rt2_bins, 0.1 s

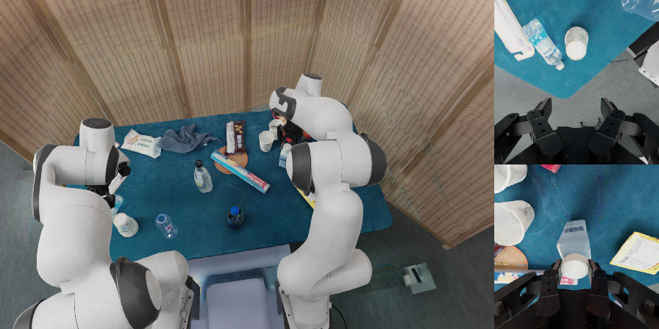R 536 -238 146, -28 19 -94, -58 -82 1, 35. L 263 436 278, -30 31 -90, -71 -70 0, 70. Camera -142 -26 1190, 50 -3 -87, -5 -100 1

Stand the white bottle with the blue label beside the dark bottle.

0 118 132 138 128 128 128 254 128 128 128 128 128 128 46
